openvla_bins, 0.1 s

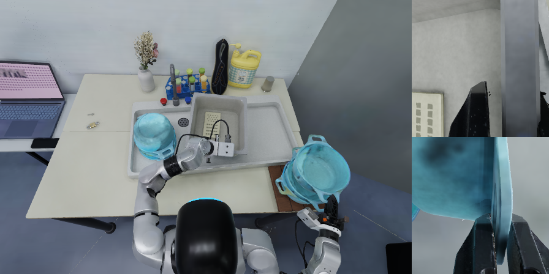R 403 198 649, 38 -78 49, 4 -51 -86, 5. L 62 52 815, 51 12 85, -10 99 -9, 15. Camera 868, 5 -51 -86

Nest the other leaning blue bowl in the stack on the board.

128 128 128 128 128 128 0 128 128 128 128 128 128 1
